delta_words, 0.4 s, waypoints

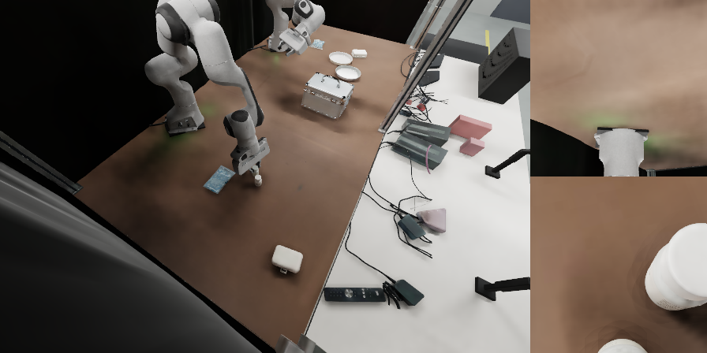R -32 821 598, 19 96 -19, -69 -1 -72, 29. L 122 612 1298, -73 53 -42, 50 0 -87, 75. Camera 872, 2 83 56, 100 -2 0

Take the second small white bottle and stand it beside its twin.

R right 0 tipaway 1 open 40 L right 0 open 2
